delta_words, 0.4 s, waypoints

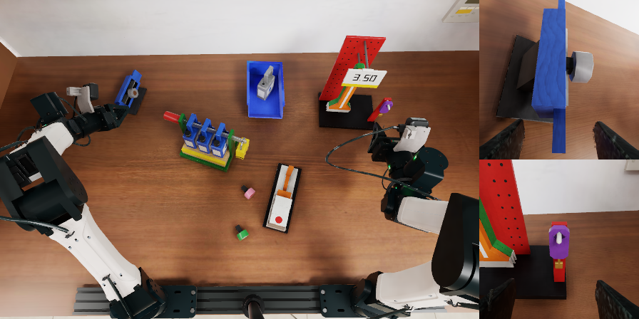R 381 668 355, 7 24 97, 100 0 -8, 62. L -365 740 458, 48 52 70, 84 -50 -20, 54. Camera 790, -1 93 37, 100 1 0

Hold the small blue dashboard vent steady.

R right 0 tipaway 0 open 1 L right 0 close 40
